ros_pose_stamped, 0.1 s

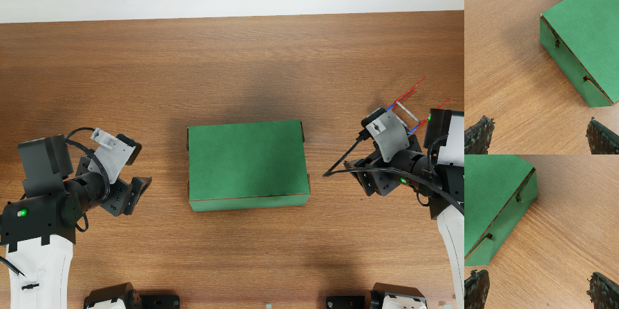R 278 -212 185, 51 37 -78, 58 -81 0, 70. L 247 224 191, 54 -36 -77, -55 -84 1, 70. Camera 17 12 867, 36 3 -93, 0 -100 -3
right_pose: {position: {x: 0.2783, y: -0.2122, z: 0.1854}, orientation: {x: -0.899, y: -0.288, z: -0.315, w: 0.103}}
right_gripper: {position: 0.0703}
left_pose: {position: {x: 0.2473, y: 0.2236, z: 0.1906}, orientation: {x: 0.901, y: -0.268, z: 0.327, w: 0.100}}
left_gripper: {position: 0.0695}

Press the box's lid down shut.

right_pose: {position: {x: 0.2785, y: -0.2110, z: 0.1860}, orientation: {x: -0.898, y: -0.287, z: -0.316, w: 0.108}}
right_gripper: {position: 0.0702}
left_pose: {position: {x: 0.2475, y: 0.2205, z: 0.1906}, orientation: {x: 0.899, y: -0.275, z: 0.323, w: 0.104}}
left_gripper: {position: 0.0696}
